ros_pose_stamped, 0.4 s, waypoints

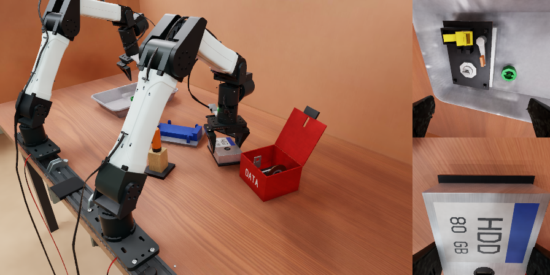R 397 -178 44, -5 -1 -100, 87 -49 -4, 74. L 471 381 130, 25 8 -97, -97 1 -25, 90. Camera -183 -695 521, 60 62 -50, 72 -70 0
right_pose: {position: {x: 0.3971, y: -0.1775, z: 0.0443}, orientation: {x: -0.863, y: -0.505, z: 0.025, w: 0.007}}
right_gripper: {position: 0.0738}
left_pose: {position: {x: 0.4708, y: 0.3810, z: 0.1296}, orientation: {x: -0.702, y: 0.700, z: -0.060, w: 0.115}}
left_gripper: {position: 0.0900}

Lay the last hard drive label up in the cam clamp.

right_pose: {position: {x: 0.4072, y: -0.1221, z: 0.0996}, orientation: {x: -0.793, y: -0.609, z: -0.015, w: -0.010}}
right_gripper: {position: 0.0319}
left_pose: {position: {x: 0.4708, y: 0.3810, z: 0.1296}, orientation: {x: -0.702, y: 0.701, z: -0.061, w: 0.114}}
left_gripper: {position: 0.0909}
